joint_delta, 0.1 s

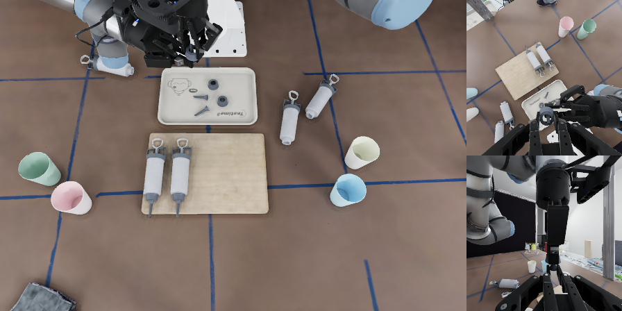R joints 12 -67 88 19 62 7, 374 -35 271, 59 81 0, 81 -59 1, 19. L joints -30 -153 -103 -57 -110 -34, 377 -28 303, 0 0 -100, -58 -81 0, 32. Camera 861 11 809, -41 6 -91, 6 100 4

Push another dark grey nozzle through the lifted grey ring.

R500500500500500500481 L502504504493501498468
